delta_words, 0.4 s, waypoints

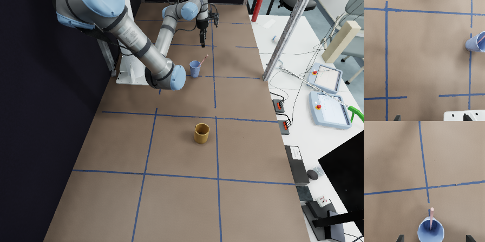R 143 720 1109, 16 99 -2, -17 0 -99, 88. L -36 679 1378, -1 99 -10, -7 -10 -99, 88. Camera 1004, 0 83 56, 100 0 0

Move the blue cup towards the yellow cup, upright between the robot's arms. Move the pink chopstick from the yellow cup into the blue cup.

R left 1 down 3 near 1 tipaway 0 close 1 L right 0 tipaway 0 close 1
